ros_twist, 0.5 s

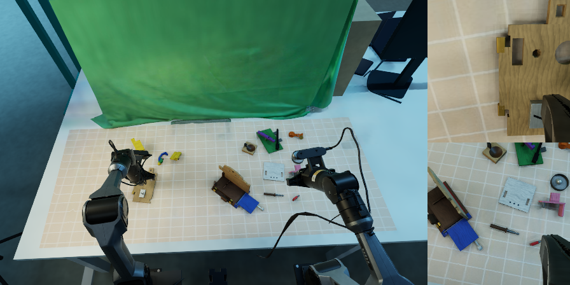R 270 -238 266, 56 11 -82, 20 -98 0, 0. L 360 336 54, 7 -1 -100, -13 -99 0, 0. Camera -112 33 1027, 56 0 -83, -2 -100 -2

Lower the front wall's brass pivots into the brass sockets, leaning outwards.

right_twist: {linear: {x: 0.000, y: 0.000, z: 0.000}, angular: {x: 0.00, y: 0.00, z: 0.00}}
right_gripper: {position: 0.000}
left_twist: {linear: {x: 0.000, y: 0.000, z: -0.047}, angular: {x: 0.00, y: 0.01, z: 0.00}}
left_gripper: {position: 0.086}
